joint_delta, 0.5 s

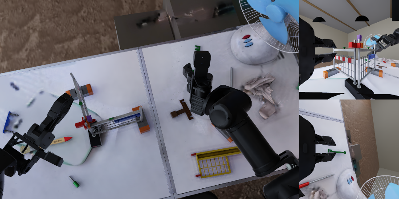R joints -11 -21 12 -97 -54 40 -48, 566 -298 65, 68 -24 -69, -35 -94 -2, 29. L joints -35 41 -44 -54 -59 -43 32, 566 162 144, 65 -76 1, 1 0 -100, 21. Camera 150 21 1112, 32 -11 -94, -33 -94 0

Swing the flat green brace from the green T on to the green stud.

R477526497555517476483501 L500498499503498502502501
